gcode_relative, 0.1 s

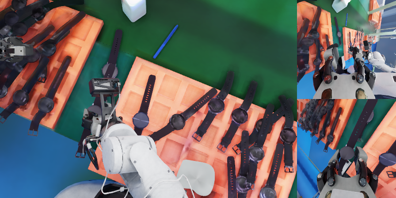R 336 185 102, 29 57 -76, 47 -78 -41, 44. L 392 376 232, 50 -66 -56, 0 -64 77, 40. Camera 237 -11 1181, 17 8 -98, 40 -91 0

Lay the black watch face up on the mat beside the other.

T1 G91 G1 X-5.3 Y12.4 Z-11.9 A-5.2 B-0.3 C1.7 S33.3
T2 G91 G1 X-0.1 Y-0.6 Z0.1 A0.0 B-0.2 C0.0 S41.2
